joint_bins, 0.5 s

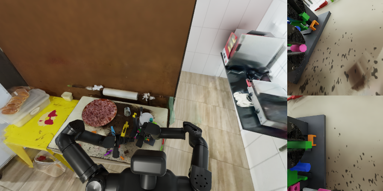R joints -82 -22 100 -104 27 20 82, 435 -1 75, 23 -9 -97, 39 92 1, 14. L joints 60 132 16 -123 -52 15 1, 408 120 65, 39 -60 -70, 33 80 -50, 15. Camera -121 26 1207, 68 1 -73, 4 -100 2

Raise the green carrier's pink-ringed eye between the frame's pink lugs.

130 129 129 131 129 128 126 0 128 129 129 129 129 128 128 0
